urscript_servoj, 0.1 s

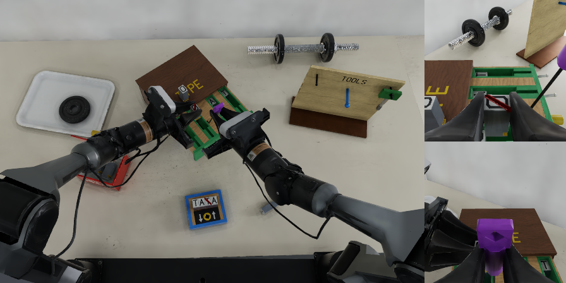R joints 47 83 -36 23 -32 -16, 328 -31 237, 81 53 -24, 55 -83 1, 16. L joints -22 100 -45 51 -40 -31, 372 28 176, 54 -76 -35, -82 -58 -1, 22. Camera -1 -4 865, 38 -2 -92, -3 -100 1
servoj([0.8173, 1.4567, -0.6330, 0.3949, -0.5592, -0.2786]) # right
rq_move(217) # right
servoj([-0.3884, 1.7454, -0.7904, 0.8932, -0.6932, -0.5366]) # left
rq_move(201) # left

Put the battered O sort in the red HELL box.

servoj([0.8038, 1.3622, -0.6349, 0.7119, -0.4938, -0.5835]) # right
rq_move(255) # right
servoj([-0.3509, 1.5862, -0.6952, 1.0204, -0.6541, -0.6652]) # left
rq_move(227) # left
